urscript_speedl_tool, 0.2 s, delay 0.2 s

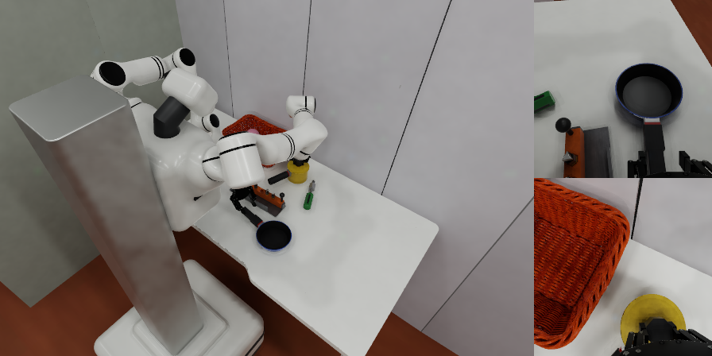R 126 939 1006, 5 97 25, 98 0 -19, 30. L -67 961 792, 40 82 -42, -73 0 -69, 45. Camera 1027, 0 72 70, 100 0 0

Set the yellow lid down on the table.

speedl(in_tool([0.003, 0.006, -0.010, 0.00, 0.02, 0.00]), a=5) # right
rq_move(255) # right
speedl(in_tool([0.000, 0.000, 0.000, 0.00, 0.00, 0.00]), a=5) # left
rq_move(64) # left
